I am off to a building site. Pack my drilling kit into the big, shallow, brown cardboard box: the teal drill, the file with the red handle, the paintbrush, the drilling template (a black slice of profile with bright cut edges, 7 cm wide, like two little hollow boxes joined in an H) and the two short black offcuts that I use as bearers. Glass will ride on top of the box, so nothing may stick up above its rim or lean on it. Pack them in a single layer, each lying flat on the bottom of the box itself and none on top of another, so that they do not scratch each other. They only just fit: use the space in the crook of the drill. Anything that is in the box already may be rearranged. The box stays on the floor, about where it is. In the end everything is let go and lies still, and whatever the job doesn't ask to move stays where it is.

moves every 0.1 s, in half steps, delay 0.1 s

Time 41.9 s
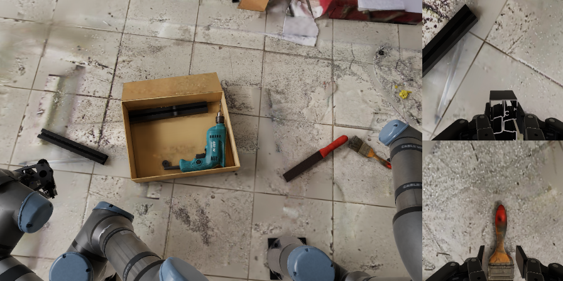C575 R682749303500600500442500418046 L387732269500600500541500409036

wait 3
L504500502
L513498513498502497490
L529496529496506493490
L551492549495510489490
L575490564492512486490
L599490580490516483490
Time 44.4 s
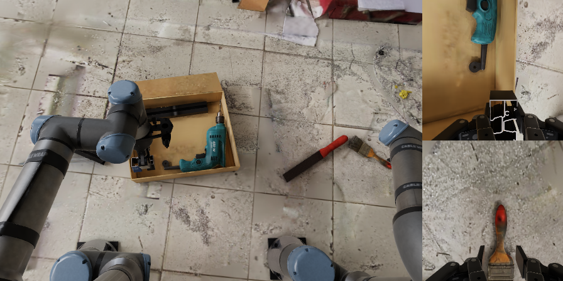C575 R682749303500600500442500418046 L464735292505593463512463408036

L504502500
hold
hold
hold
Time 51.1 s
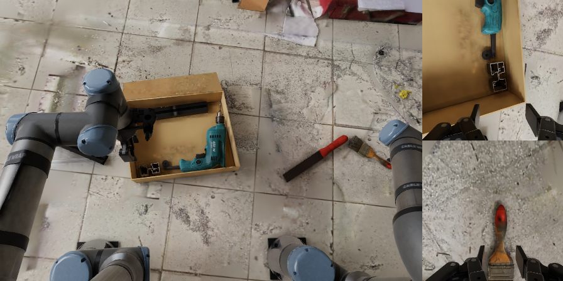C575 R682749303500600500442500418046 L450730303509596472499472404065

L315560573531534493500
L303558562533536496500
L296556550531536500500
L297554536530536503500
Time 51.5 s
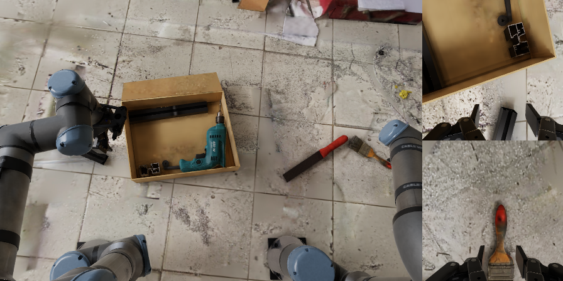C575 R682749303500600500442500418046 L427737312509598484484486402065

L303548522528534507500
L313544509524532509500
L330538499521530511500
L354532491516526511500
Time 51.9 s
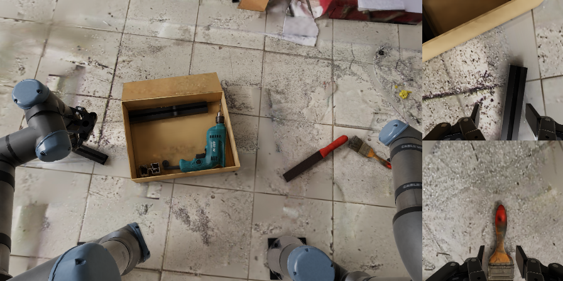C575 R682749303500600500442500418046 L404742315505600495471497404065

L381526489511522510500
L414520489507516507500
L445514491503510505500
L468508494502506503500
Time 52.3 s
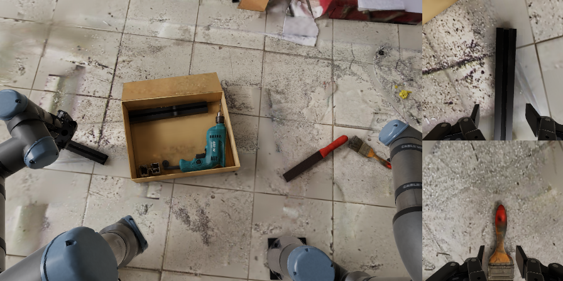C575 R682749303500600500442500418046 L390745314501600499463500407065

L485506495
L493504497
L496504498
hold
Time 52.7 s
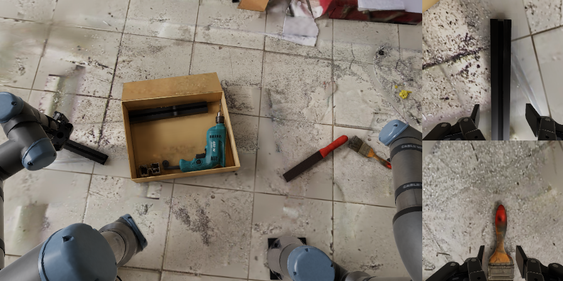C575 R682749303500600500442500418046 L388745313500600500462500408065

hold
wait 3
R499512498
R498524497
R495534496
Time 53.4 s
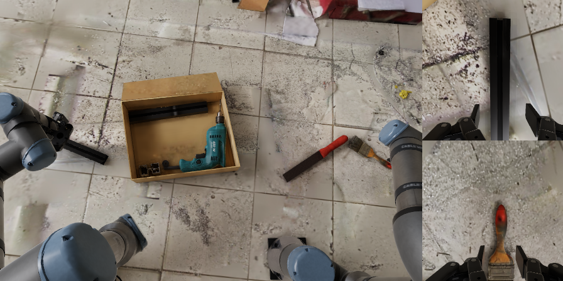C575 R682749303500600500442500418046 L388746313500600500461500408065

R494544494
R494546494
R494550494
R496550493
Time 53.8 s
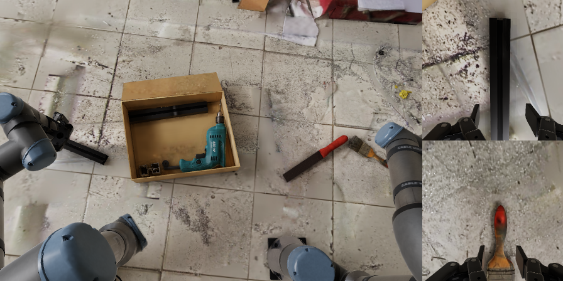C575 R682754302500600500442500418046 L388746313500600500462500408065

R497540495
R498538497
R499538498
R499538498
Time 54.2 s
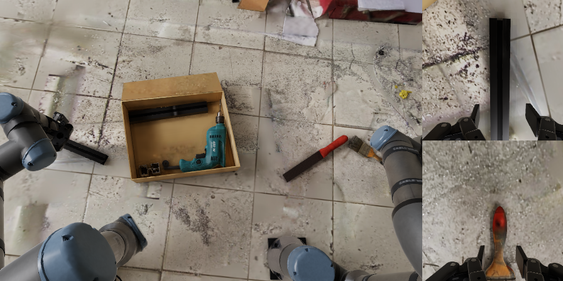C575 R682759302500600500442500418045 L388746313500600500462500408065

R499540498
R499534498
R499528498
R499520498
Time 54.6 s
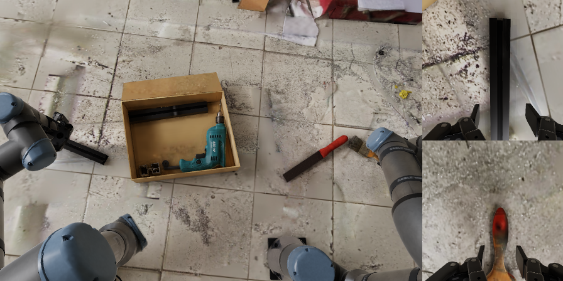C575 R682763302500600500442500418046 L388746313500600500462500408065

R499516498
R499510498500500500460
R499506498500500500460
R500502500500500500460
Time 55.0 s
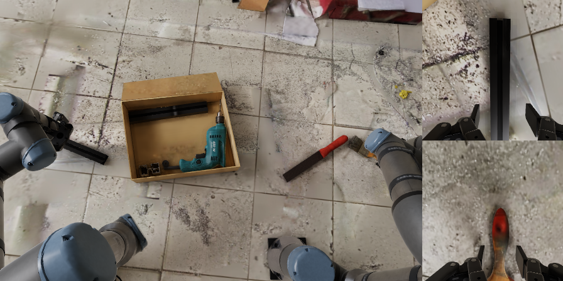C575 R681765302500600500442500418046 L388746313500600500462500408065

hold
R500500500500500500462
R500500500500500500477
R500494500500500500480
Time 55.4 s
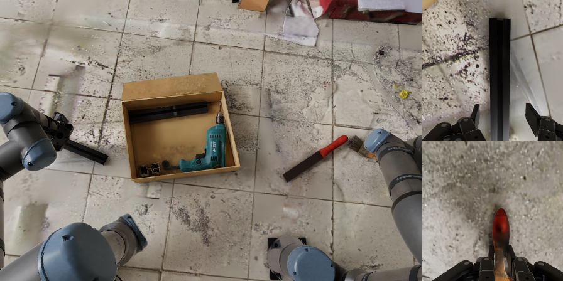C575 R681765302500600500442500418021 L388746313500600500462500408065

R500490500500500500480
R500466500500500500480
R500442500
R501408502
R501382502
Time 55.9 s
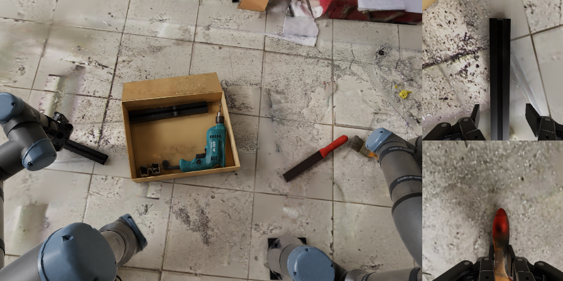C575 R681761302499600500442500418021 L388746313500600500462500408065

R500364500
R500352500
R500372500
R500392500
